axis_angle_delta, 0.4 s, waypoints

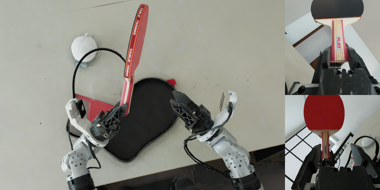R 321 -93 214, 74 57 35, 58 -29 -76, 61. L 332 27 217, 35 -74 57, -59 29 75, 34. Camera 79 44 949, 34 -8 -94, -23 -97 0

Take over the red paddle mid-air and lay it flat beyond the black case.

right position: 0.0 -0.4 -0.1; rotation: 0.40 0.55 -0.74 0.3; gripper: 6.2
left position: 2.1 12.8 -4.4; rotation: 0.22 0.52 0.83 26.8; gripper: 0.0
